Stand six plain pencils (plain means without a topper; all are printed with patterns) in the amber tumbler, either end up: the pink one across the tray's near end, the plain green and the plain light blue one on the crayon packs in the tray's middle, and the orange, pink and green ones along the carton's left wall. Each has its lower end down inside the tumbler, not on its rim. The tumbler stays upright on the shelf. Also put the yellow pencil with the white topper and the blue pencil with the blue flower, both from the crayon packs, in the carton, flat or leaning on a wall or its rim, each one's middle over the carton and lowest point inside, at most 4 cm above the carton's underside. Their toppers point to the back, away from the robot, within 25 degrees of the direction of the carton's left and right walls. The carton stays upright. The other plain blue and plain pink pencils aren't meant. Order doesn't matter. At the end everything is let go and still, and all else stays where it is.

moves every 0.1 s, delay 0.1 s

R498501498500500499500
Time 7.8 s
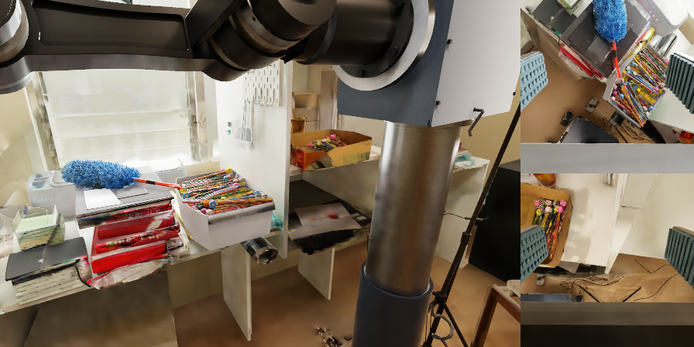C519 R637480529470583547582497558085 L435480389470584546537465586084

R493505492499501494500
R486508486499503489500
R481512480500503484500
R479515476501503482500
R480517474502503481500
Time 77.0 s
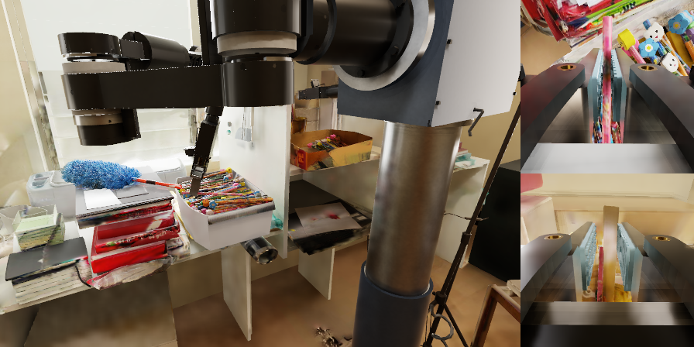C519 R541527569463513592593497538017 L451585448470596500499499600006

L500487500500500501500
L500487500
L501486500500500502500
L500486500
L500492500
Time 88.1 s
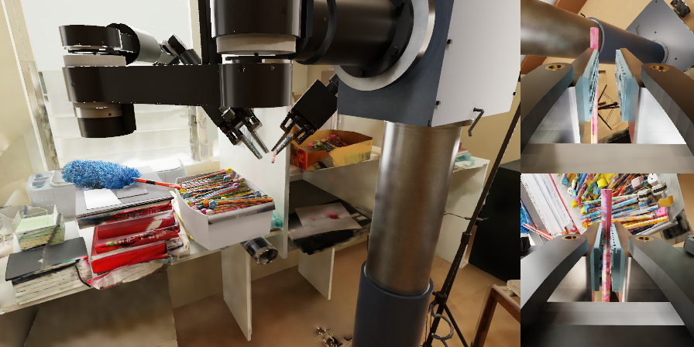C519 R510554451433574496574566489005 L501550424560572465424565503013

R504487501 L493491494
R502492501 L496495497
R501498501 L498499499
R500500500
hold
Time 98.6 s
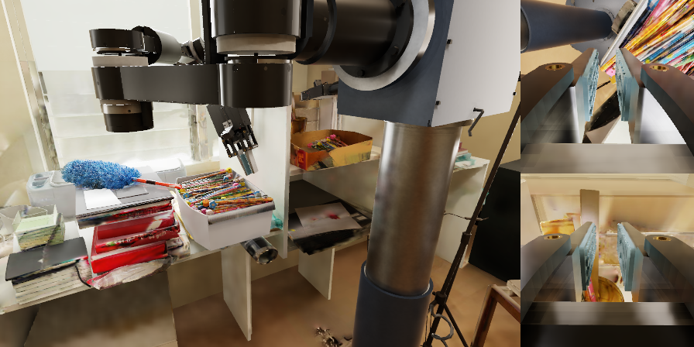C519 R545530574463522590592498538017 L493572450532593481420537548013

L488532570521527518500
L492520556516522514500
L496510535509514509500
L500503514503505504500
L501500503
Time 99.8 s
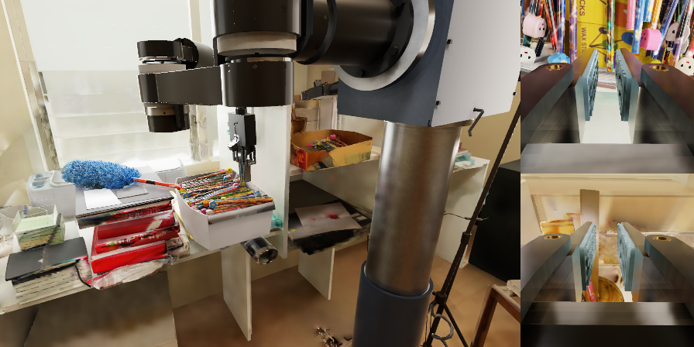C519 R545530574463522590592498538017 L487588479504600503441500581013

L500513501
L500512501
L500513501
L501513500
L500510500
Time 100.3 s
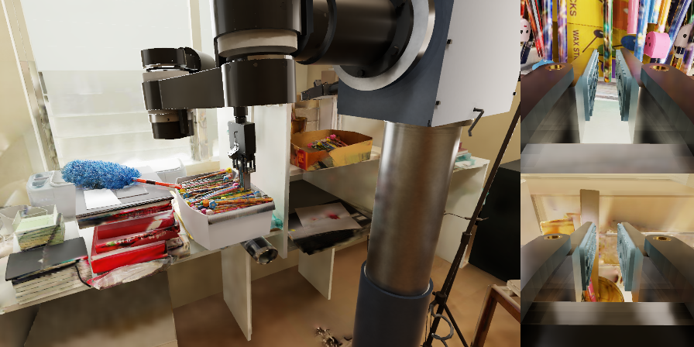C519 R545530574463522590592498538017 L487595479504600503441500581013

L500507500
L500505500
L500505500
L500503500501500499495
L501501500500500499495
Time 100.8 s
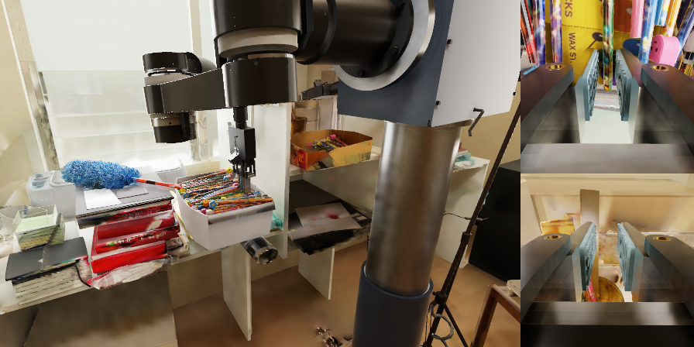C519 R545530574463522590592498538017 L487597479504600503441500580012

L499500500500499500495
L500500500500500500495
L500501500500500500495
L500501500500500500495
L500500500500500500495
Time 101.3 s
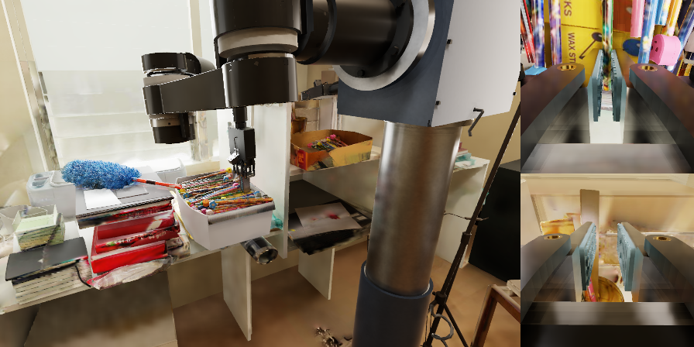C519 R545530574463522590592498538017 L487597479505600503441500580006

L500500500500500500495
L500500500500500500507
hold
L500495500501500499500
L501490500502500498500
L499488500
L499488501501500498500
L500487501
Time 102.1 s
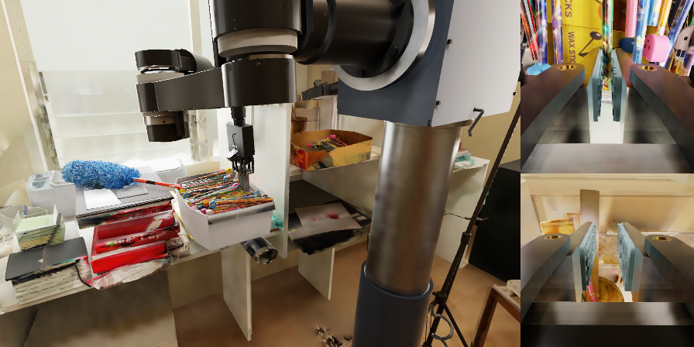C519 R545530574463522590592498538017 L487594479506600505440500580006

L500487500
L500488500501500499500
L500488500
L499488500
L500488500501500499500
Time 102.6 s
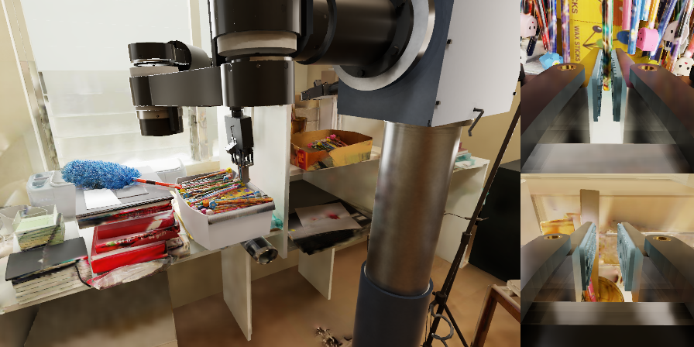C519 R545530574463522590592498538017 L487588480508599506441500580006

L500488500
L499487500
L500492500
L500498501
hold
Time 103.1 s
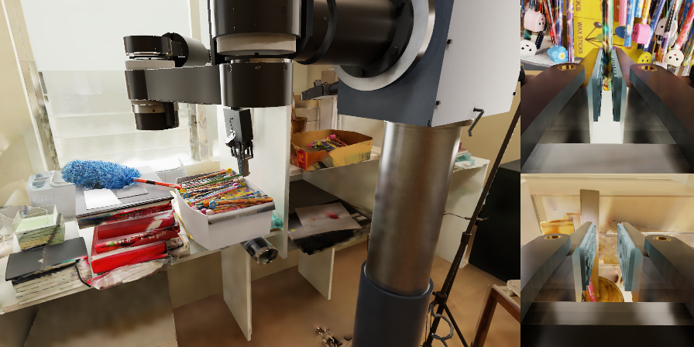C519 R545530574463522590592498538017 L487582480509599507441499580006

hold
L501498496499497497500
L503494487496489491500
L505486477492479485500
L508476470489472479500
L510465468486468475500
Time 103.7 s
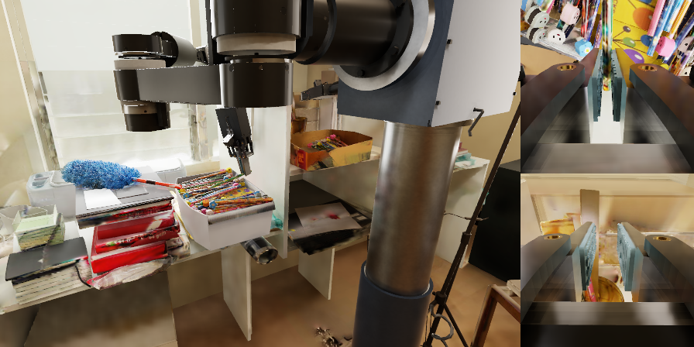C519 R545530574463522590592498538017 L489578473525597503425517564006

L509456470484467474500
L508450475485470474500
L505449480487475476500
L501456485489481481500
L500472491493489489500
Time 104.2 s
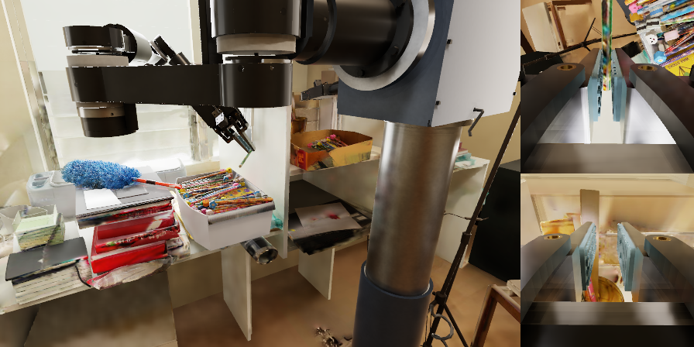C519 R545530574463522590592498538017 L494553459566575504425566506006

L500489497498496496500
hold
hold
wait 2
R499500498499500500500
R496503493496499501500
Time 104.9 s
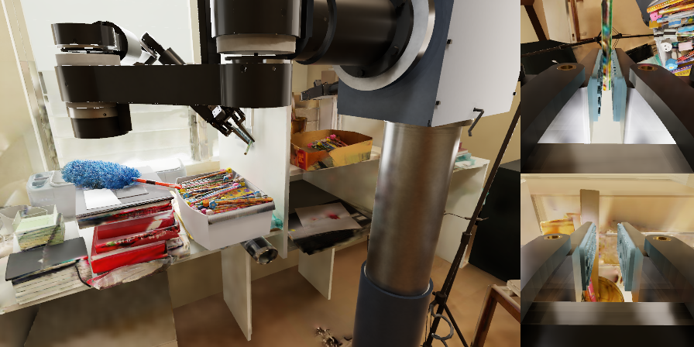C519 R545530574463522590592498538017 L494550458569573504427569503006

R493507486493498503500
R490510478490498504500
R487512471487498504500
R485513463485497504500
R485514455483496504500
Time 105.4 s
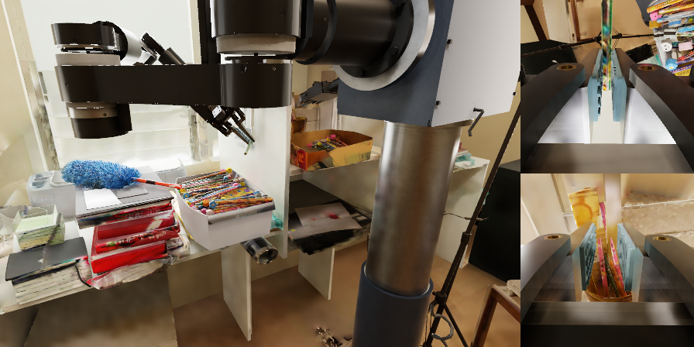C519 R541535564459536584591510540017 L494550458569573504427569503006

R485515448481496504500
R486515441480497504500
R489514435480496503500
R492513431479496502500
R496512428479497501500
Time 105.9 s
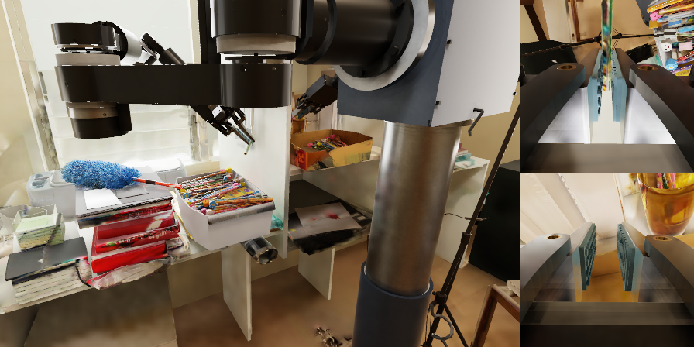C519 R534544530451562561587532538017 L494550458569573504427569503006

R500510427480497500500
R505509428481497498500
R509507431482497498500
R512505436484497497500
R513504443486498497500
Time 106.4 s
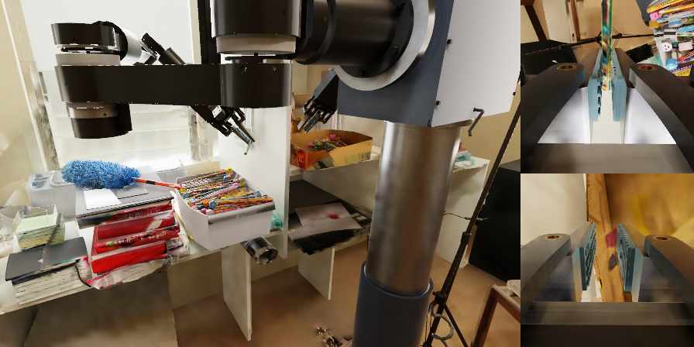C519 R536549496450579536586541530017 L494550458569573504427569503006

R513503451488499497500
R512502460491499497500
R510501472493499497500
R506501484496500498500
R502500494
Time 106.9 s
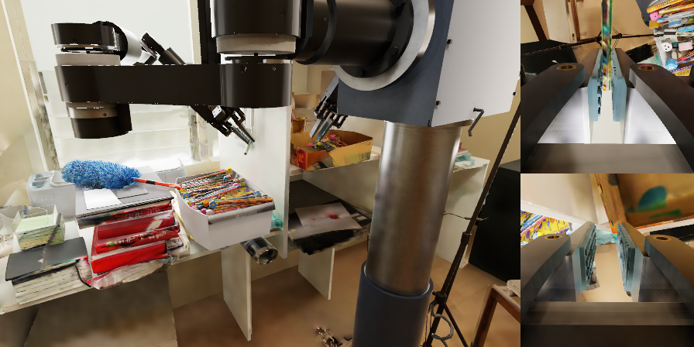C519 R542550475454586520588542524017 L494550458569573504427569503006

hold
hold
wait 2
R489500497498501503500
R461499487494503511500
R432496472488505520500
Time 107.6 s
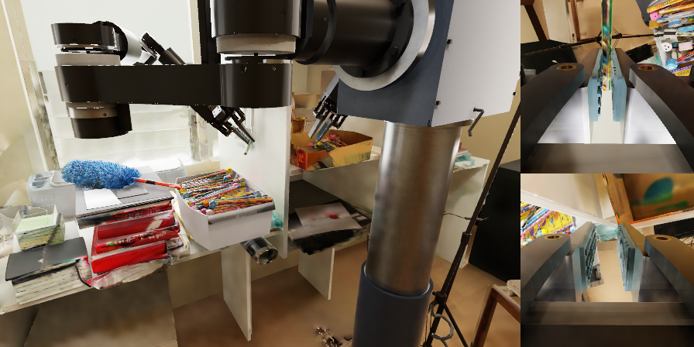C519 R535550472448584517585549519017 L494550458569573504427569503006

R418492457482504524500
R421488449480502523500
R437487450482500519500
R462491464488499511500
R486497484495499504500
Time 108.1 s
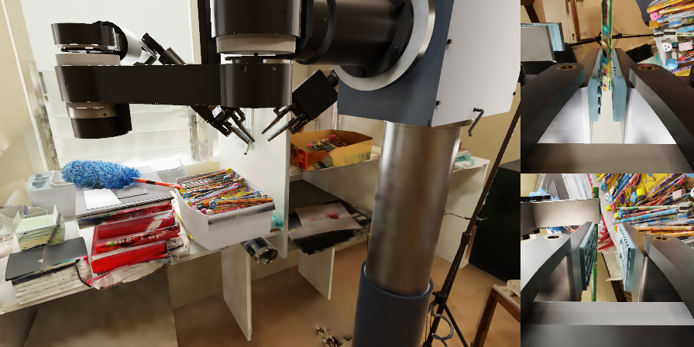C519 R500544450422562497562578496017 L494550458569573504427569503006

R497500497
R500500500
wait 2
R496503500
R492506500500501500500
R491507499
